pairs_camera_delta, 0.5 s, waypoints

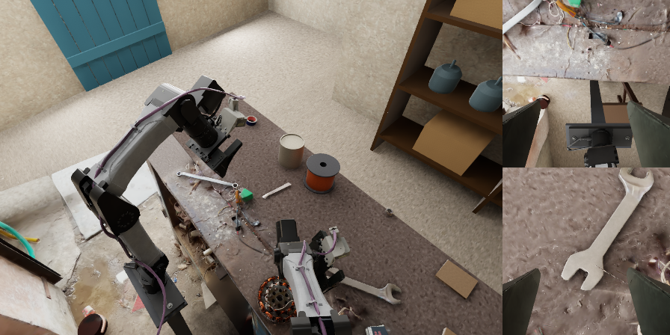R 236 292 818, 90 17 41, 18 70 -69, 87. L -103 -11 788, 34 41 84, 64 55 -53, 87. Camera 845, 0 -70 -72

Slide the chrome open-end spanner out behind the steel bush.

R: position x=+1 y=+0 z=+0 rotation rx=+0.4 ry=+1.9 rz=-0.7
